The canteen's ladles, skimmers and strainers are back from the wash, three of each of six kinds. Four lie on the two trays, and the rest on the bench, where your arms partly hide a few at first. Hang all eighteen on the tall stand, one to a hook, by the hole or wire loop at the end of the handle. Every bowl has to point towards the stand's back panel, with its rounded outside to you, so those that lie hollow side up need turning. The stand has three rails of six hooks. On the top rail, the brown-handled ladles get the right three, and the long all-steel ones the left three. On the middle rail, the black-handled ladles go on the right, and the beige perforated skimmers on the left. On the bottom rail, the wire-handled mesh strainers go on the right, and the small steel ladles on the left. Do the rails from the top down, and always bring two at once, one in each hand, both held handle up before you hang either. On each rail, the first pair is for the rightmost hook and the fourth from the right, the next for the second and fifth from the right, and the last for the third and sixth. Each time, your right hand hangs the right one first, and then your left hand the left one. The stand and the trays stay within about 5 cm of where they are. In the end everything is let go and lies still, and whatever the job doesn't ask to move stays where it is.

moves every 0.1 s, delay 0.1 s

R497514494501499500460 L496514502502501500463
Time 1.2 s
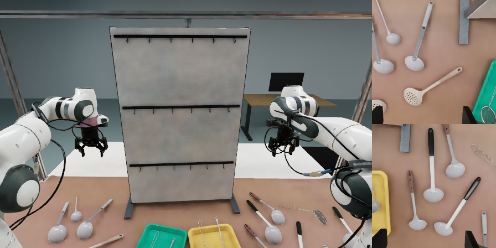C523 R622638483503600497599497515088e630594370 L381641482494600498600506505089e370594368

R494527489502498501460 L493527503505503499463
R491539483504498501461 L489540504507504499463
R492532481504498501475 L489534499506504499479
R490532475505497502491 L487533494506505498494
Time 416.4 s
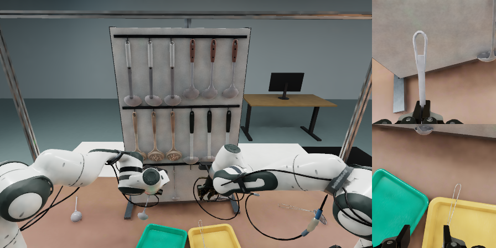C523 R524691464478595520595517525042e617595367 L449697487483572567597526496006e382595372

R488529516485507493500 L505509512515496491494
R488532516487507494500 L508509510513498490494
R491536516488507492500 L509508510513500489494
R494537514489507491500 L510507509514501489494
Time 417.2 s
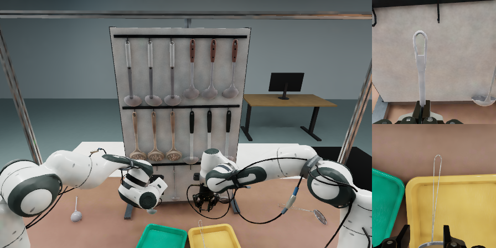C523 R524713464495600498599505510042e617606395 L452700495490554584600505508006e385597378

R494527514498503496500 L507507528504503495494
R495522514499502497500 L507505525502503497494
R496520514500502497500 L508503524502503498494
R496519513501502497500 L507503522502503498494
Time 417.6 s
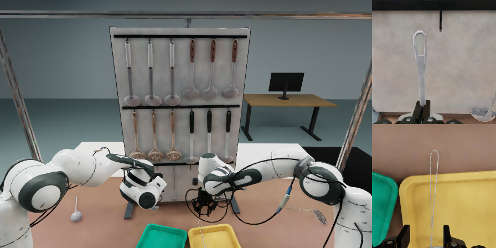C523 R524720465497600494600503508042e616610400 L451701502491552585600502509006e387599382

R495518513501501497500 L507504520502504498494
R495517513 L507505517501504498494
R494516514 L506505516501503498494
R494516514 L506504515501503499494
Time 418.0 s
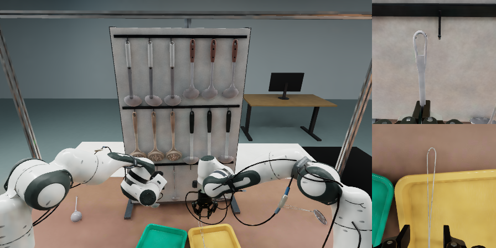C523 R524723464499600494600502508042e615611402 L452701506491551585600501510006e387600385

R494516515501502499500 L506504515501504499494
R493515515 L506504512501504499494
R493512515 L506504509501504499494
R492510515 L506504507501504499494
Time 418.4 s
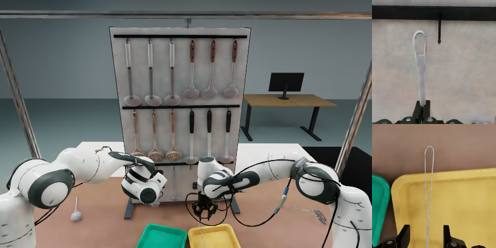C523 R525725464500600492600501507042e614612403 L451701508491551586600500510006e388601386

R492508515 L506503505501504499494
R492507515503501499500 L506503505501504499494
R492507515503501499500 L506503504501503499494
R493507513 L505503504
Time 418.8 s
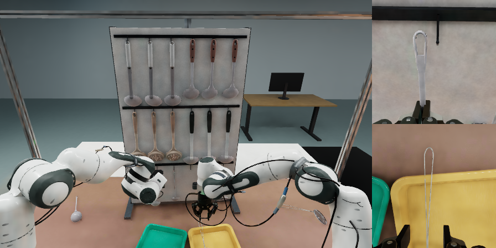C523 R524726466500600494600500506042e614613404 L452701509493551586600500508006e388601387

R494506509 L503503503
R497504505 L502502502
R500501502
R502498500
